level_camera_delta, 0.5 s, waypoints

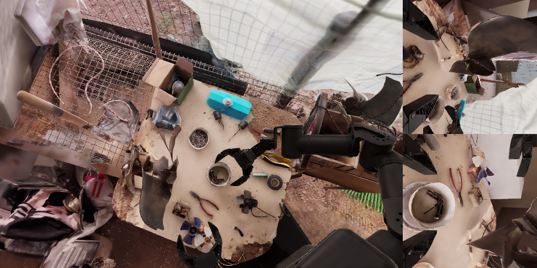R 69 1019 67, -70 52 -48, -56 0 83, 108. L -42 897 -117, -38 26 89, 92 0 39, 108. Camera 1088, -1 97 24, 100 1 0

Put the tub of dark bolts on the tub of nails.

R483514488500500500467
